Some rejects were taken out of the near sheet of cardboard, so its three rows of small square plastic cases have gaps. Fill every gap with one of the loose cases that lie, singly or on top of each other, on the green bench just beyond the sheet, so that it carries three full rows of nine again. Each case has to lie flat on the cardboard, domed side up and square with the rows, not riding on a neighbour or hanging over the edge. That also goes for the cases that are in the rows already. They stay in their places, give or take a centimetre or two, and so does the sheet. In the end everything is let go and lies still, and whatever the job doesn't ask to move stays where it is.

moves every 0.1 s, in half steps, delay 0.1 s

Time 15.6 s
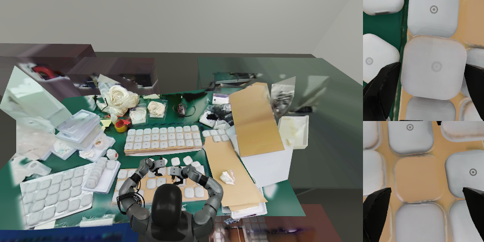C549 R490741335443582502511505599074e551700303 L467744346546589508514502401065e428705302

R541496528494524496500 L496530500497494508490
R541496528494524496500 L494528501
R540498529494524496500 L494524501
R539496527495524498500 L496516502
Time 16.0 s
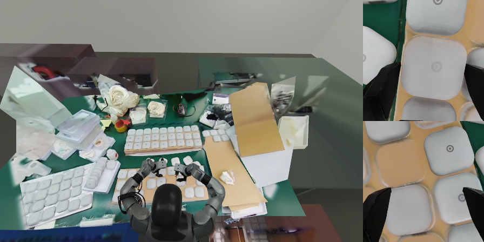C549 R498740341446584507525507597074e553699303 L467748346541591508517501401065e429706302

R536496526495524498500 L496510502
R536494526494524496500 L496506500
R535496525495524496500 L496506500
R535496525495524496500 L497506499501500502514
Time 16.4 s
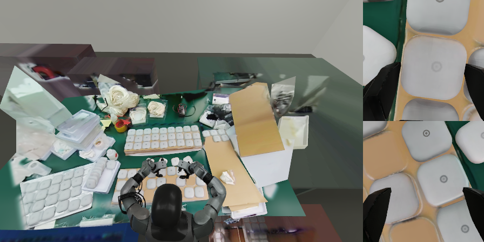C549 R505740346450585512539510591074e554698302 L467749346541591508517502401065e429706302

R535498525495524496500 L497506499501500502505
R535498525495526496500 L497504499
R534498523495526496500 L498504496
R532498522495524498500 L499492498
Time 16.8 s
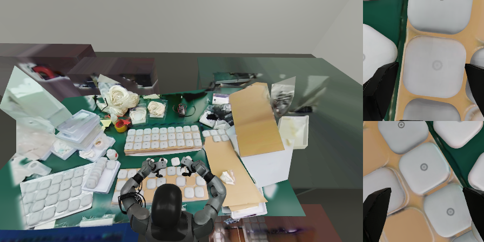C549 R511739350454587517552511585074e554697303 L467749346540591509517503401070e429706302

R532498522495524496500 L499482498
R531498520495524496500 L497466499
R528500519495524496500 L499454503
R527500518494524496500 L499462507499490498507
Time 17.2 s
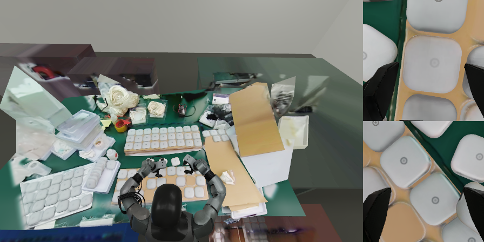C549 R516739353459589520564512576074e553696304 L466746346539592509516503401070e429705303

R525500519494524496500 L502472513499484498507
R525500519495524496500 L500482522499470498505
R524500517495524496500 L502486530501462497500
R524500517495524496500 L499490537499454498500
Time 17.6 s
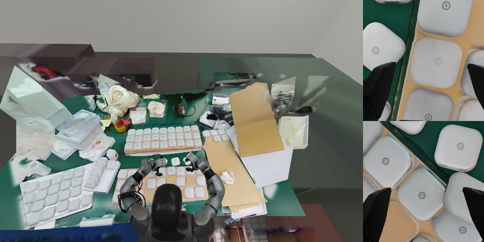C549 R520739356463590523573513567074e552695305 L466743348538592512527502404076e430703304

R523500515495524496500 L496492540500454500500
R523502515495524496500 L496492540500454500500
R525502514495524496500 L494496537500452500500
R523500513494524496500 L494494537499452498500
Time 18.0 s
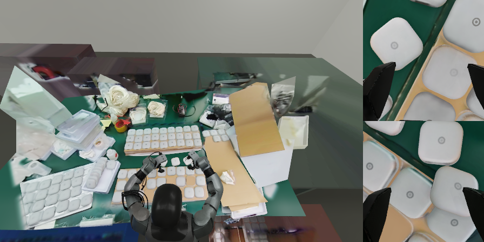C549 R524739359469592525582513556074e550695306 L466743353533592521551501414077e435704307

R523500513495524496500 L493494535500452500500
R523502513495522496500 L493496535500454500500
R522502511495522494500 L492498533500454500500
R518502509497516495500 L490494525503468501500
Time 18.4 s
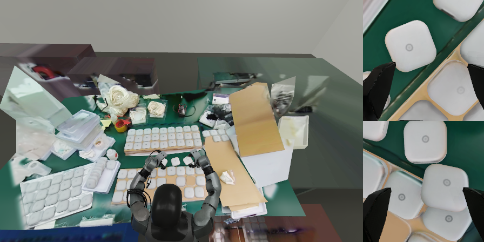C549 R528739361473593526589513544074e548694307 L467744358527592527572500430077e441706309

R517502507497514495500 L491494522501472502500
R517502507497514495500 L491494522504474503500
R517504507496514493500 L497496520501472502500
R512502505497510495500 L492494515503480501500
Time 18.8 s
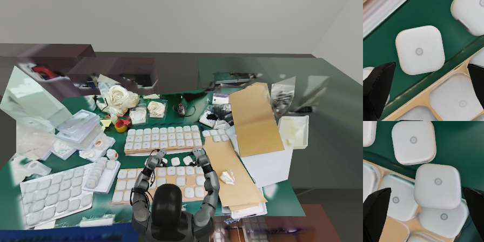C549 R530740362477594527593513535074e545693308 L466744361521593531583500444077e446707311

R512502505497510495500 L494494514501480502500
R514500506497510495500 L496492518501478502500
R514502506497512495500 L498496519501474502500
R513502504499510494500 L495494516501480502500
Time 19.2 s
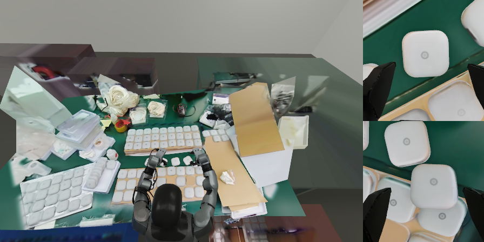C549 R532740363480594526595513528074e543692309 L466744363516593533590500457077e450707312

R508502503500506496500 L495494512504490503500
R505500502e503490501 L495492507
R504500500 L503492505
L504492503
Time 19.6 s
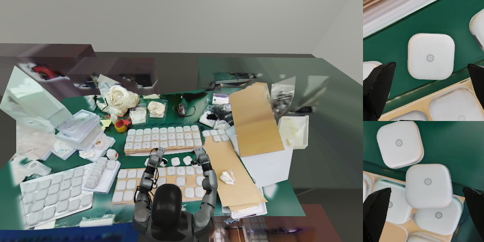C549 R533740363482595527596512525074e543692310 L465745364514593534592500461077e452707312

L502494504
R504500500 L502494504
R504500503 L502496504
L501496502
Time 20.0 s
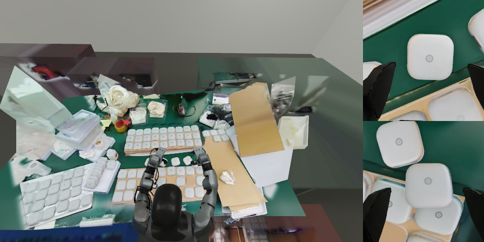C549 R533740363483595526596510526074e543691310 L466744364514593535592501461077e452707312

L501496502
hold
hold
hold
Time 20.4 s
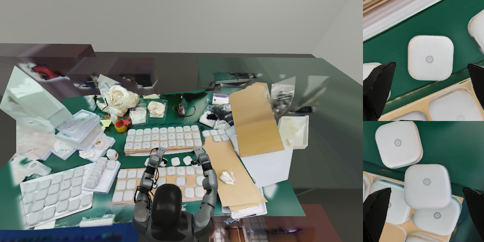C549 R533740363483595527596510526074e543691310 L466744364513593535592502461077e452707312

hold
R497526504500498500500 L503522505
R495554507500496500500 L505546511
R496566506 L505560509
R505562502 L499562503
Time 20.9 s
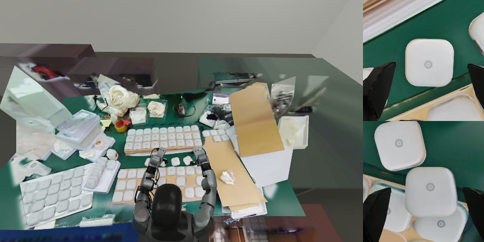C549 R531745364481595526596511527074e542693310 L467748365514592536592502460077e453707312

R507536501 L496538502
R504518500 L498518501
R504506498 L497508499
R502504499 L499506498
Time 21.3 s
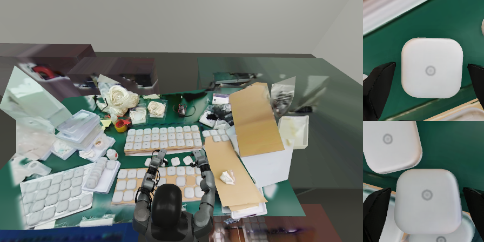C549 R532751364482595527596511527074e540695310 L467753366513592536592502460077e454709311

R501504497 L499506498
R501504497 L498508496
R502502499499498498480 L499506498497500499477
R500502500500498500480 L499504498497500499477
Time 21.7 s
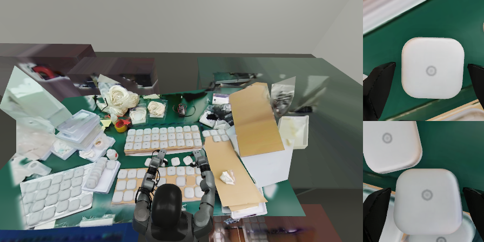C549 R532751364482595527596511527070e540696310 L466754366513593535592502461072e454709311

R500502500498500501488 L499500498498500501487
R500500500500500500491 L499500498500500500491
R502502499500500500491 L499500498500500500491
R500500500500500500491 L500500500500500500491
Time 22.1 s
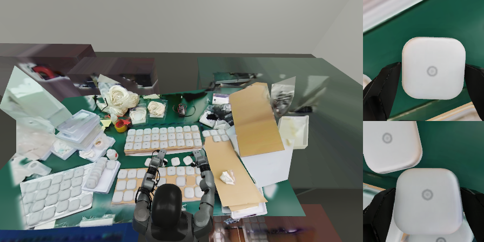C549 R532751364482595526595510528064e540695310 L467754366514593535592501461064e454709311

R499490498 L500486500
R501482497 L500474500
R497466499 L500454500
R495454503 L502438504
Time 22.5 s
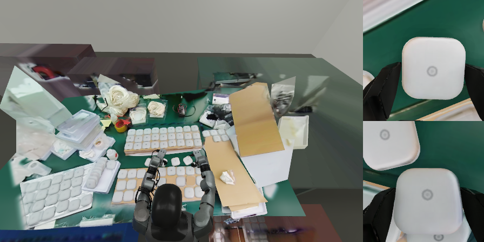C549 R533750364483595526596510527064e541695310 L466752365512593534592502461064e454708311

R481460494505492504490 L495450489502508499490
R469474484506484508490 L486470478499516498490
R444482470511470512490 L472484458499526498490
R427484463513462516490 L469490444499534498490
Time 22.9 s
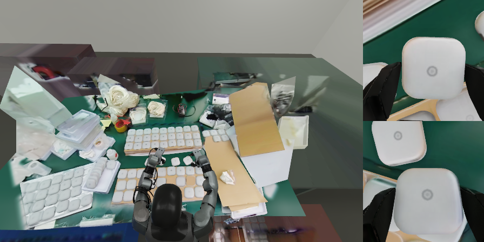C549 R530745361479594526593511534064e545695308 L462744363514593534590502456064e447707311

R442482474512472514490 L483494457501528497490
R439480473514472513490 L491492455500530496490
R435484466514470515490 L483492450500530496490
R442486469512472514490 L472492458501524497490
